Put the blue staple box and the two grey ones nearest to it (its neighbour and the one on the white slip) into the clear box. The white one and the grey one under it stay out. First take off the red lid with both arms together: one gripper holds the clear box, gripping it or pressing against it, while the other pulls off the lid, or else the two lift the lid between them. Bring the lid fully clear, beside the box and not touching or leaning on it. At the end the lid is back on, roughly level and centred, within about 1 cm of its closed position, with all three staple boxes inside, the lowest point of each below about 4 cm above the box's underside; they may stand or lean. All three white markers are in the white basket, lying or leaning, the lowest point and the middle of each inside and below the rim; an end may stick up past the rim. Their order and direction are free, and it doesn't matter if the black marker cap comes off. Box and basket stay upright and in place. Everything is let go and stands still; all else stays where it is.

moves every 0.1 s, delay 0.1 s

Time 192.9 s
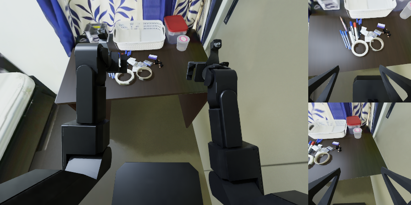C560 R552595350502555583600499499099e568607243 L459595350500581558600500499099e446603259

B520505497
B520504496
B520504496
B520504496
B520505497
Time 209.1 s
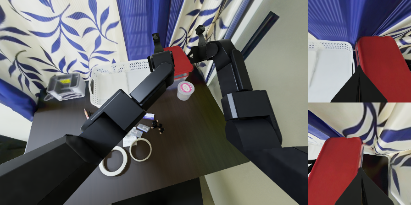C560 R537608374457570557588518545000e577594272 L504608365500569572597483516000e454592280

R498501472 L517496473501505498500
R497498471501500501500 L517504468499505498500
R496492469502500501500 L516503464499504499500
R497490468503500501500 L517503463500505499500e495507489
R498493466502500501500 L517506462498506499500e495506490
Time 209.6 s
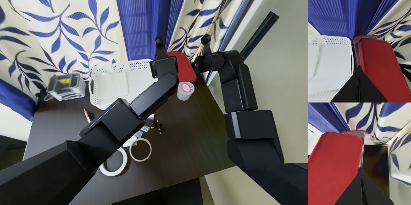C560 R541610360459571557589518541000e578601260 L507606353502567574598483513000e452595277

R498491465502500501500 L516504461498506499500
R497491468503500501500 L516504462499505499500
R498492467 L517506461498505499500
R498492465502500501500e509505469 L516505460498505499500
R498491467e511503471 L517505461498505499500
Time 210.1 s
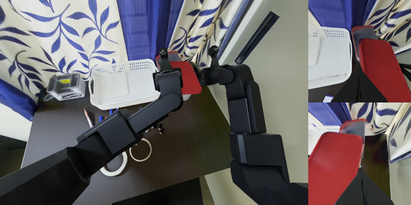C560 R545611344461571559591519537000e580606244 L511606339506567574598483508000e450598272

R497493466502499499500 L515506461498505499500
R496492465 L514505460498505499500
R496493465502499500500 L514506461498505499500
R497493466502500501500 L516505461498505499500
R497492464e511497465 L515505459497505499500
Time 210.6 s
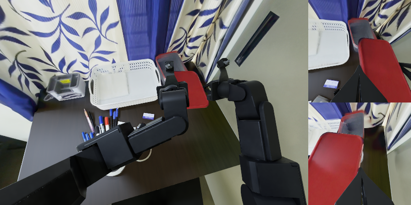C560 R549611329464571560592518534000e583608230 L514606325509567574598483504000e450602267

R497492466502499501500e513494467 L515505461497505499500e512516465
R498495465502499499500 L515507461497504499500e513518458
R497497465502500500500 L515509459496502496500
R500498468 L517507464496504497500
R500506473502500500500 L517514468498504498500
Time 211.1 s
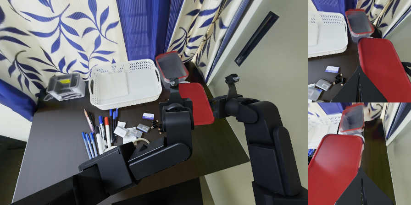C560 R552612311466571562594518530000e587606211 L517609308511567573599484499000e452608253

R499516476 L517524470498503498500e506509467
R497520478e504491473 L514527472496503499500e505508469
R493525487 L511533479495502500500
R492529496 L509536490497502500500
R489529495499497500500 L506534491497502502500
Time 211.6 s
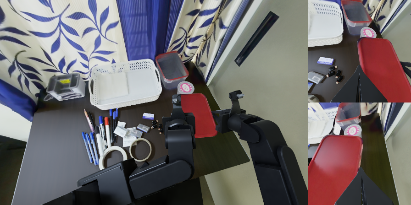C560 R555620304468569565595517528000e588603198 L521617301515566574598480497000e452611243

R487533492497497501500 L503538488497502503500
R488535495498497501500 L505541489497502501500
R486527495498496501500 L502532490496502502500
R485522494498497502500 L502528490496501501500
R486518497500497502500 L503526493
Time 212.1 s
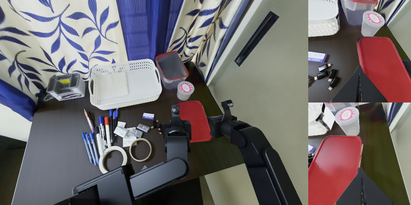C560 R556633303469570565595516528000e588603196 L521632300515567573598482496000e450612239

R485517495498497502500 L502524491497500501500
R486512494498497501500 L503517490496500501500
R495505498 L500508492
R504504499 L497504491
R510502500 L492503490
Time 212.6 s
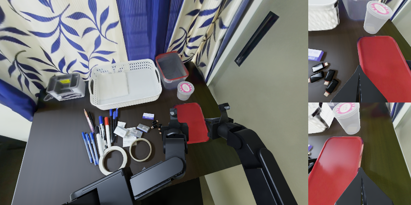C560 R555637303467569564594517530000e588603195 L520638300514567573598483496000e449612236

R516500502 L487501490
R516488495 L487492484
R517477487 L489484477
R512480490 L495489481
R508489499 L496501489
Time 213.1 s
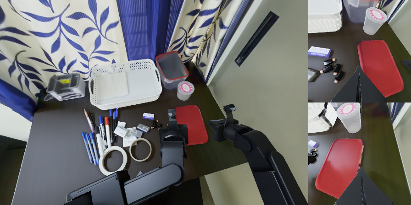C560 R557634299464569562593520532000e591600193 L519631296517567572598481495000e447612235

R508496503 L492509493
R508498503 L491510493498499502500
R508498503 L491510493
R506498502 L491511493497499502500
R504498502 L493507496
